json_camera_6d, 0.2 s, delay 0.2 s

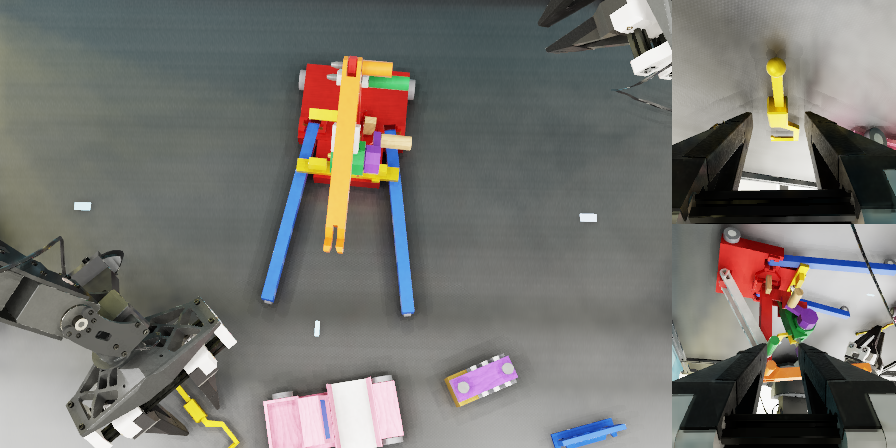R 183 -157 625, -52 34 79, 20 94 -27, 20. L -138 181 746, 34 60 72, 76 -63 17, 33. Camera 780, -1 -27 -96
{"right": {"position": [0.183, -0.157, 0.625], "rotation": [0.831, -0.018, 0.556, 0.200, 0.942, -0.269], "gripper": 0.020}, "left": {"position": [-0.138, 0.181, 0.746], "rotation": [-0.554, -0.494, 0.670, 0.761, -0.626, 0.169], "gripper": 0.033}}

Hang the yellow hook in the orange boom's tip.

{"right": {"position": [0.183, -0.157, 0.625], "rotation": [0.831, -0.018, 0.556, 0.200, 0.942, -0.268], "gripper": 0.021}, "left": {"position": [-0.138, 0.181, 0.748], "rotation": [-0.557, -0.495, 0.667, 0.761, -0.627, 0.169], "gripper": 0.030}}
